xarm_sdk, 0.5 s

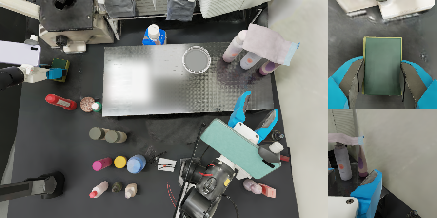R 192 -464 297, 69 -67 -26, -70 -72 0, 74. L 461 242 28, 45 -12 -89, -27 -96 0, 56. Camera 120 -193 855, 15 0 -99, -10 -100 -1
right.set_servo_cartesian([192.1, -463.7, 297.0, 179.8, -75.0, -44.0])
right.set_gripper_position(400)
left.set_servo_cartesian([460.7, 242.2, 28.0, -179.8, -27.7, -15.7])
left.set_gripper_position(304)

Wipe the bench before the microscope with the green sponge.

right.set_servo_cartesian([192.1, -463.7, 297.0, 180.1, -75.0, -44.2])
right.set_gripper_position(401)
left.set_servo_cartesian([459.8, 238.7, 17.8, -179.8, -27.1, -15.8])
left.set_gripper_position(244)
